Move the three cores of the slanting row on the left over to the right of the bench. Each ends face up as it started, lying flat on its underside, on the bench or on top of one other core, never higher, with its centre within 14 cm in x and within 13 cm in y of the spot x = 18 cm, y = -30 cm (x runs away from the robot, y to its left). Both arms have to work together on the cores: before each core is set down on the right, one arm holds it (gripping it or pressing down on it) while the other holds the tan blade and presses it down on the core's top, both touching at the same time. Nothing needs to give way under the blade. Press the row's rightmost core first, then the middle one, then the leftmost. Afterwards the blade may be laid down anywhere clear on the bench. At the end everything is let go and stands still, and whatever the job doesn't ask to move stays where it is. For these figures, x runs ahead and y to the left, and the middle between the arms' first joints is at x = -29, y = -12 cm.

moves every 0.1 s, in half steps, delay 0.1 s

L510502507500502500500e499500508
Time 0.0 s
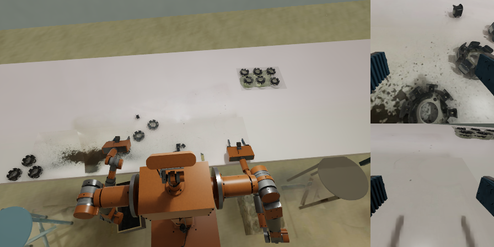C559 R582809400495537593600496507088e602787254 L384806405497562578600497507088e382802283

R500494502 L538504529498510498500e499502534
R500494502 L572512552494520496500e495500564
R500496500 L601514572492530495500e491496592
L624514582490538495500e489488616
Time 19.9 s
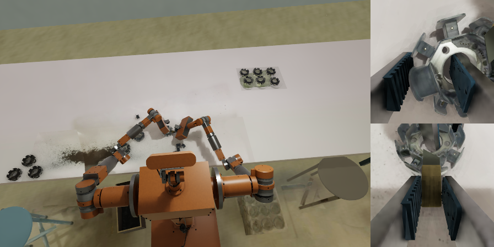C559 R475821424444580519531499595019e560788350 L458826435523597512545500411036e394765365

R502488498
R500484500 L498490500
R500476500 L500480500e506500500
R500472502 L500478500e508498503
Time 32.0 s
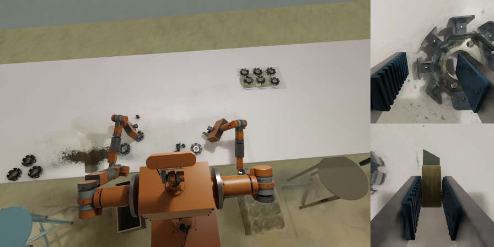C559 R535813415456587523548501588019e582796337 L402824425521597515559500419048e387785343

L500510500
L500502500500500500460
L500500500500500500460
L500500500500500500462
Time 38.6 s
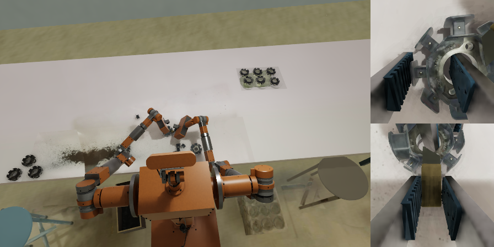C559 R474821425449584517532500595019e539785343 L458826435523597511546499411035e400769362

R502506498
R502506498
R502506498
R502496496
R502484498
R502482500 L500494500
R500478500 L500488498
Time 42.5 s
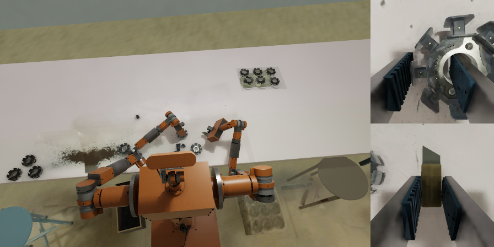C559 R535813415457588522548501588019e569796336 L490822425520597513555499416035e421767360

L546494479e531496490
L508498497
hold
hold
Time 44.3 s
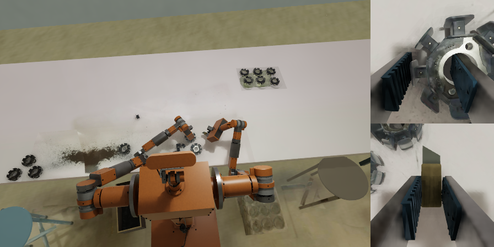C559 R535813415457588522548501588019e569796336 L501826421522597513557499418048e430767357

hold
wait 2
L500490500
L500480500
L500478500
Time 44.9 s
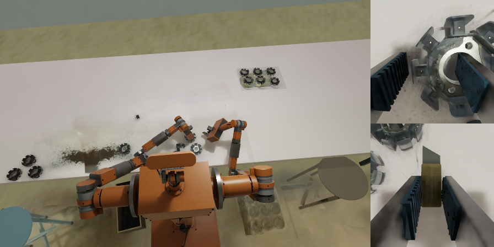C559 R535813415457588522548501588019e569796336 L501825421522597514556499417048e430767357

L500476502
L502476502
L502476500
L500476500
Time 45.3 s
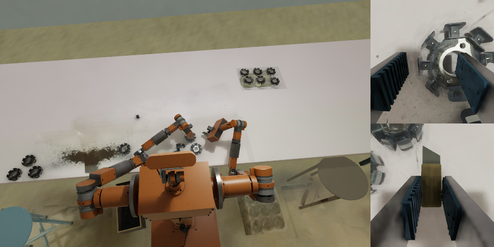C559 R535813415457588522548501588019e569796336 L500820421521597514556499417048e430765358

L500476500
L502476500
L502478500e493488514
L500488502e493490512
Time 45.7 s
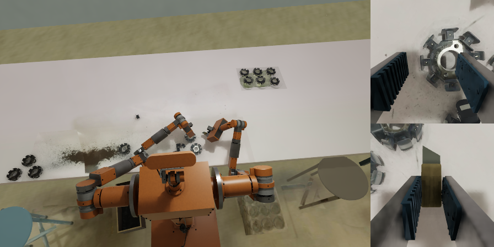C559 R535813415457588522548501588019e569796336 L501815421522597513556499417048e430764359

L498496504
hold
hold
L488502499e494506498
L452510498494502498500e473524492
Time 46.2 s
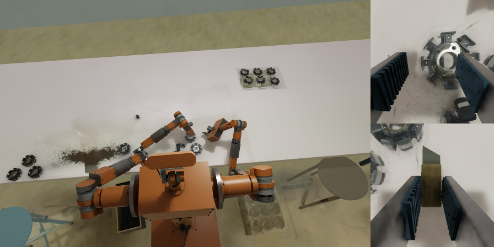C559 R535813415457588522548501588019e569796336 L500814421522597514556499417048e426765360

L404520497488504495500e443542486
L356522497487504491500e416558475
L312524494489504489500e397568462
L275520485495504490500e382572447
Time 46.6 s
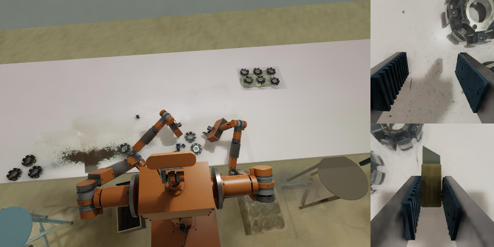C559 R535813415457588522548501588019e569796336 L476817420527596505553490416048e415773356

L246512470500504494500e375566436
L237502454504504498500e377556428
L240492440508504505500e381542427
L263480430511504509500e391530427
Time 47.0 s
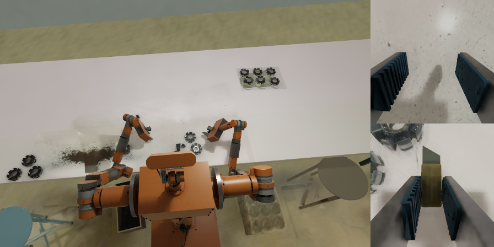C559 R535813415457588522548501588019e569796336 L423818412530595504548489413048e390785343

L301476431513504511500e409520433
L354476439509504511500e434510449
L417484462505502508500e462504471
L469496486e485502489
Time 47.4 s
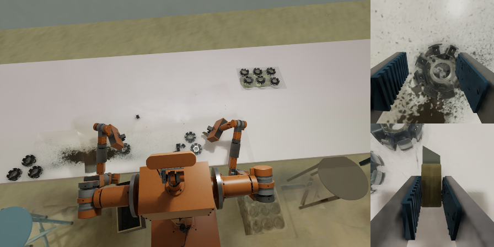C559 R535813415457588522548501588019e569796336 L383813398523597511545499411048e372789330

L494500498
hold
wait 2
L498514504e498502496
L491542509e493506483
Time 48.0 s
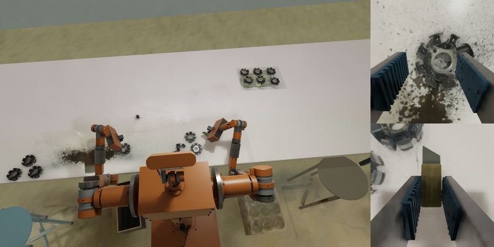C559 R535813415457588522548501588019e569796336 L383813398523597511545500411048e371790329

L487550507e493508481
L492526499e497504492
L498504498
hold
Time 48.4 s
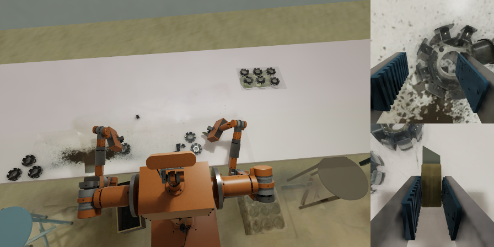C559 R535813415457588522548501588019e569796336 L382820399523597511545499410048e370791326

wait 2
L498506500
L496512500
L496512498
L496512498
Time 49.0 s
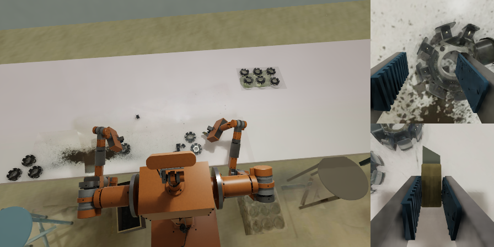C559 R535813415457588522548501588019e569796336 L381821399523597511544500410048e370791325

L496512500
L494512502
L496512502
L496512500
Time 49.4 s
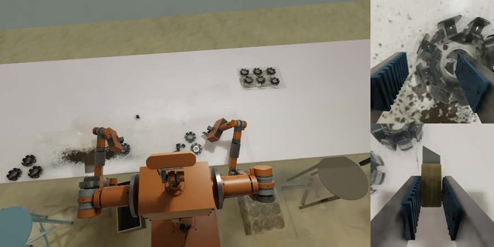C559 R535813415457588522548501588019e569796336 L380824399523597511544500410048e370791324

L498512500
L498516500
L500510500498500500460
L500502498498500500460
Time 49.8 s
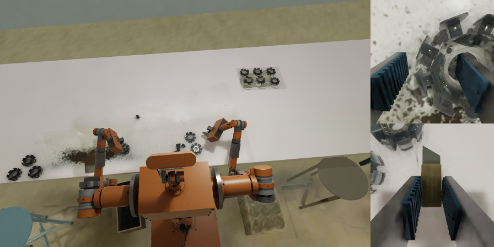C559 R535813415457588522548501588019e569796336 L380826399523597511545500410043e370792323

L500500500500500500463
L500500500500500500465
L500500500500500500465
L500500500500500500465
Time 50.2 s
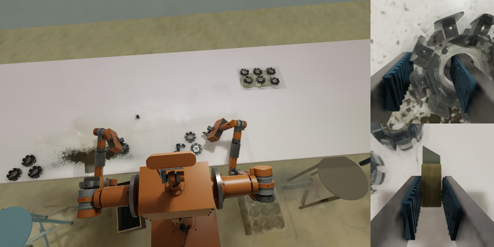C559 R535813415457588522548501588019e569796336 L380827399523597511545499411036e369792323

L500488500
L500478500
L500474502
L500474502502500500466
L500474502502500500467
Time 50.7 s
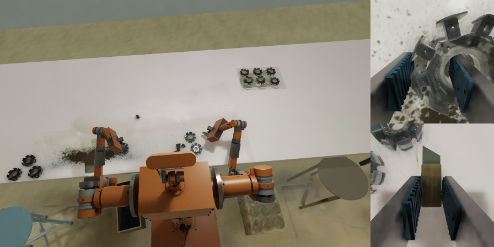C559 R535813415457588522548501588019e569796336 L380822399523597511544499410034e369791325

L500474500500500500467
L500474500
L500474502
L500484502
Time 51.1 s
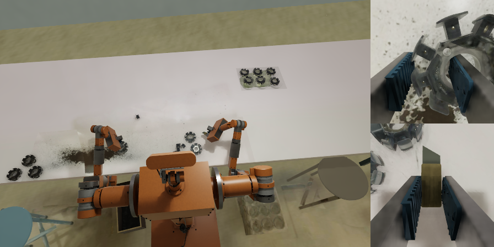C559 R535813415457588522548501588019e569796336 L380816399523597510544499410034e369790327

L500496502
hold
hold
L513502509e504498506
L550508534498500496490e516494523
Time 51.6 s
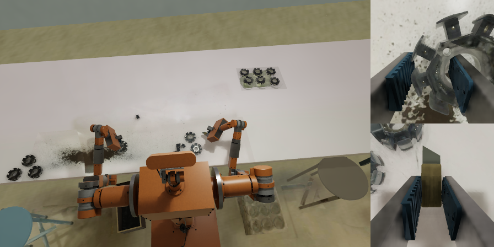C559 R535813415457588522548501588019e569796336 L380816399523597511544499410034e370789329

L598514562497500492490e533486547
L638518579497502490490e549478562
L668518587497502492490e560470575
L686514584496502496490e568460581
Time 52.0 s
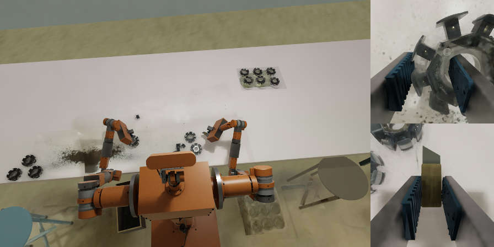C559 R535813415457588522548501588019e569796336 L403820413528595509545495411034e377786339

L689510575e572450584
L675508566500502504490e570446578
L654504552503500508490e569442569
L625500540505500508490e560448553
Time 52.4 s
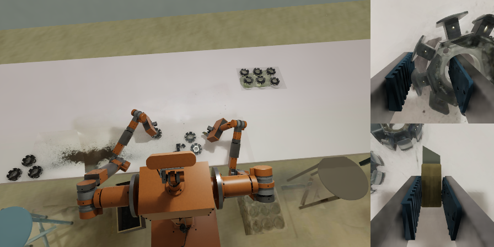C559 R535813415457588522548501588019e569796336 L442823429528596508544494411034e391776355

L588502527503500508490e545458540
L553498516504500506490e528474522
L518498505e512490507
hold
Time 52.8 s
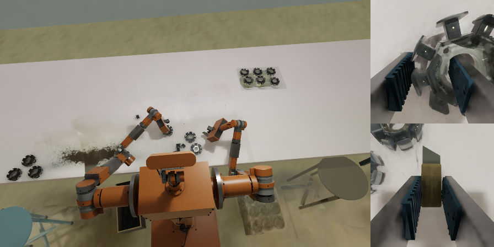C559 R535813415457588522548501588019e569796336 L458823434523597510545499410034e400768363

hold
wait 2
R475502508e486496505
R410506529498494504490e448484522
R336508546496488506490e409466541
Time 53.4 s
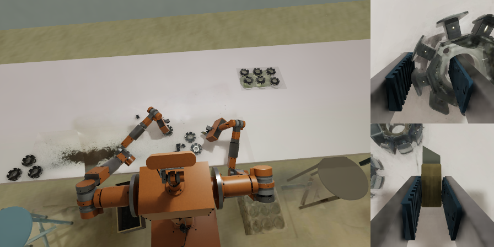C559 R527814418457588521546501589019e562793339 L459823434523597510544499410034e400768363

R286502544498484504490e386452545
R275494529502480500490e385442541
R303490509502480496490e401444531
R376492499502486496490e438462519
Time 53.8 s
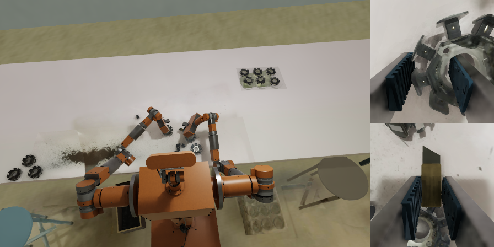C559 R487814424454587516535502593019e545786345 L459823434523597510544499410034e400768363

R450494496502494500490e475484506
R492498499
hold
hold
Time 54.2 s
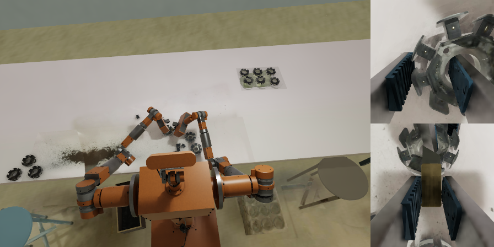C559 R475812424454587515531500595019e538782347 L459823434523597510544499410034e400768363

hold
R500510498 L500508500
R502522498 L500518500
R502526496 L500516500
R502526496 L500512498
R500522496 L500512500
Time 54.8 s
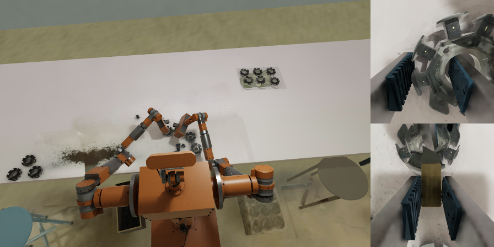C559 R476817424454587515532500595019e538783346 L458826434523597510545499411034e400769362

R500518498 L500510500
R500514498 L500506498
R502514498
R502516498
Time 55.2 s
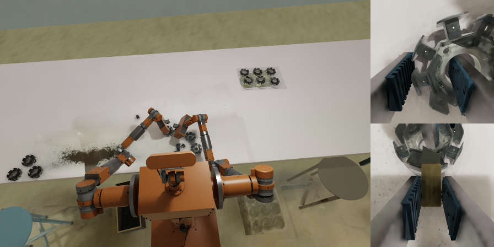C559 R475819424453587516532500595019e539783345 L459826435523597511545500411034e400769362

R502516496
R502514496
R502510498
R502508496
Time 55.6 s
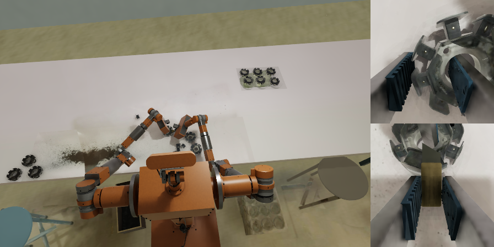C559 R475820425452586517532499595019e539784344 L458826435523597511545500411034e400769362

R502508496
R502508496
R502508496
R502508498
R502508496
R502496496
R502486496
R502492496
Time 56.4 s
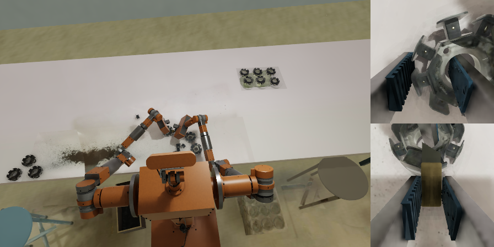C559 R476820424453587516533500595019e539784344 L459826435523597511544500410034e400769362

R500488498 L500492500
R500478500 L500484500
R498474502 L500482500
R498474500 L500482502
